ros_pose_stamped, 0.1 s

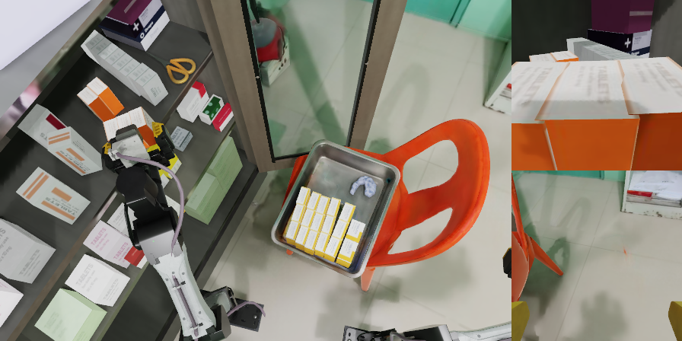R 275 -498 299, 84 3 -54, 2 -100 -3, 94. L 293 425 541, 83 56 -4, 56 -83 1, 85. Camera -19 -5 1251, 36 19 -91, 23 -97 -11
right_pose: {position: {x: 0.2748, y: -0.4977, z: 0.2988}, orientation: {x: -0.879, y: 0.001, z: -0.477, w: 0.018}}
right_gripper: {position: 0.0940}
left_pose: {position: {x: 0.2934, y: 0.4250, z: 0.5406}, orientation: {x: -0.690, y: -0.213, z: -0.663, w: 0.200}}
left_gripper: {position: 0.0845}

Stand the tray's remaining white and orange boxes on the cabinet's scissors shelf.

right_pose: {position: {x: 0.2750, y: -0.4976, z: 0.2991}, orientation: {x: -0.878, y: 0.000, z: -0.478, w: 0.018}}
left_pose: {position: {x: 0.3114, y: 0.4648, z: 0.5420}, orientation: {x: -0.675, y: -0.230, z: -0.662, w: 0.228}}
left_gripper: {position: 0.0795}
